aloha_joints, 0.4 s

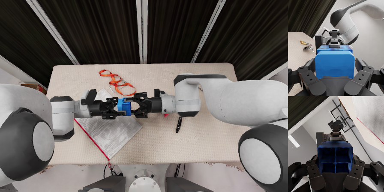R joints -10 29 23 -132 92 103 -80, 432 103 180, -7 100 0, -57 -4 -82, 59. L joints 7 23 10 -138 -80 82 82, 429 118 182, 7 -100 0, -82 -6 58, 81. Camera 196 19 867, 39 1 -92, 2 -100 -1
[0.125, 0.404, 0.180, -2.411, -1.388, 1.439, 1.432, 0.95, -0.173, 0.500, 0.410, -2.305, 1.612, 1.790, -1.389, 0.70]

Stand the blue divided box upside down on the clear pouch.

[0.129, 0.418, 0.180, -2.395, -1.382, 1.430, 1.429, 0.25, -0.173, 0.500, 0.410, -2.305, 1.610, 1.789, -1.389, 0.23]
